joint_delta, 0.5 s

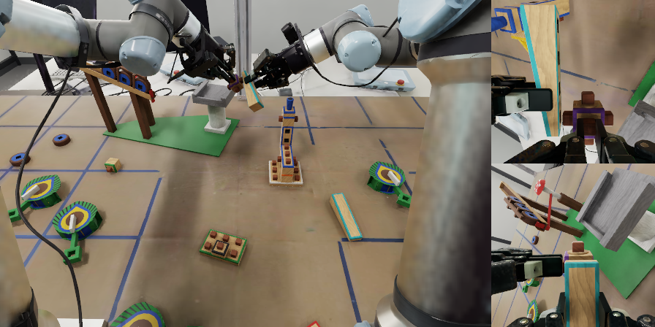R joints 88 -63 90 -119 -32 -22, 660 -34 240, 4 85 -53, 38 -50 -78, 31. L joints -99 -111 -95 -33 65 160, 675 27 250, 39 -50 -77, 4 85 -52, 13. Camera -67 -31 587, 74 2 -67, 2 -100 -1

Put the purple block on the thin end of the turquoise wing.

R500500500500499500469 L494498507496503495487
